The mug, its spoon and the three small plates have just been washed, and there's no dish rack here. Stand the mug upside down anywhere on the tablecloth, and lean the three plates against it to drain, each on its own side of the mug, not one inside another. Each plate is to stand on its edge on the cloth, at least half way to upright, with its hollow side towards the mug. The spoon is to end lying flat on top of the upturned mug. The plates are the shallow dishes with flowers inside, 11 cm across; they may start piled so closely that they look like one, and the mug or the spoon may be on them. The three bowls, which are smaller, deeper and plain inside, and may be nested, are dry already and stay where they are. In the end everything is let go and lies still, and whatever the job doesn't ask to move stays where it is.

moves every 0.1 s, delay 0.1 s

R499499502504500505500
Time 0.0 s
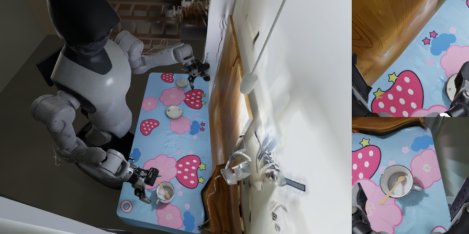C555 R483727306576558471464499407121e373722356 L549721464549558434419501441121e443707506

R499498503508500511500
R502492504511500516500
R502491505514500520500
R504489505514500520495e493416341
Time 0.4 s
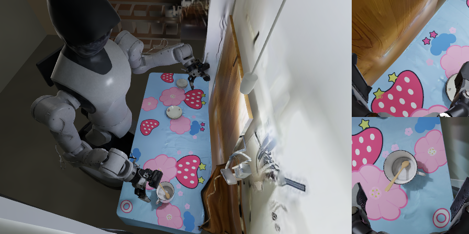C555 R483727310564575482464508407121e382718345 L549721464549558434419501441121e443707506

R489499494510500529495e501391352
R482503485509502534488e520387394
R485499479508504532490e533400436
R493496488509504529483e542416465
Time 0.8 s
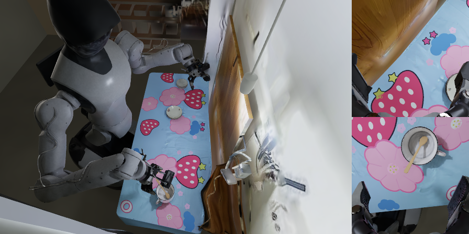C555 R482727317534594503463516409111e387688303 L549721464549558434419501441121e443707506

R498496494509504527488e548427483
R502499499508504526479
R504503502506504525484
R506513508505508525467
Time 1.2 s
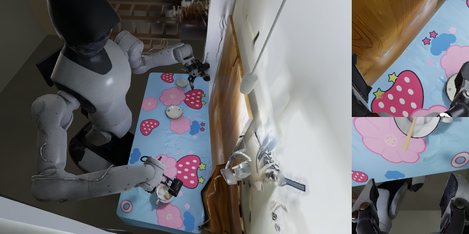C555 R480728318495598519452515413087e406662296 L549721464549558434419501441121e443707506

R506522510502511525474
R507530509496514516473
R509533505490517507485
R504525506494513501492e506503505
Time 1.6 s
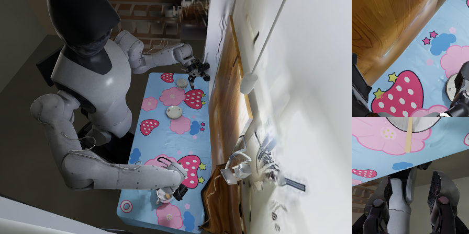C555 R482738322473593524434500425050e426653305 L549721464549558434419501441121e443707506

R501516505497508498500e499497499
R500505499497503499500
hold
hold
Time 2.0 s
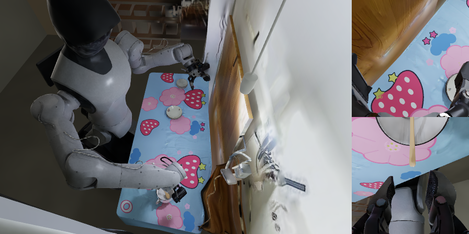C555 R483744324476595522426497432045e426654306 L549721464549558434419501441121e443707506

hold
R497509502
R495517503499499499500
R491525506
R490529507
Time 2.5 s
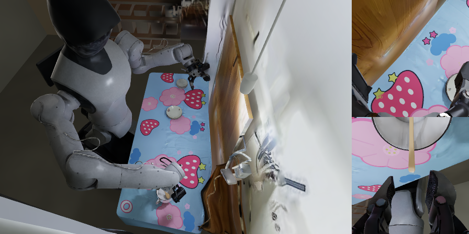C555 R483748324477595521427497432045e426656306 L549721464549558434419501441121e443707506

R492524506e501507501
R494516505e502502502
R498508501
R499505501
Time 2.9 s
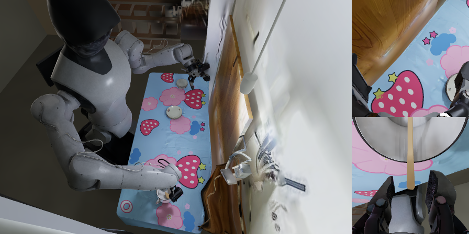C555 R480756326477595521427497432045e426659306 L549721464549558434419501441121e443707506

R499504501500500500460
R499502500500500500460
R500501500500500500469
R500501500500500500489
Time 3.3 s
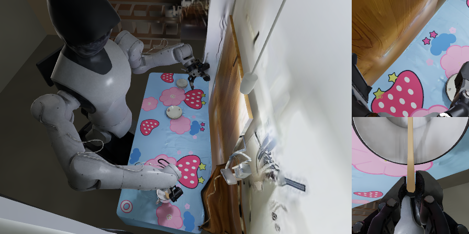C555 R480757326477595521427497432011e426659306 L549721464549558434419501441121e443707506

R499501500500500500490
R499501500500500500490
R497490503
R494480506
R492465509
R490455511e486467490
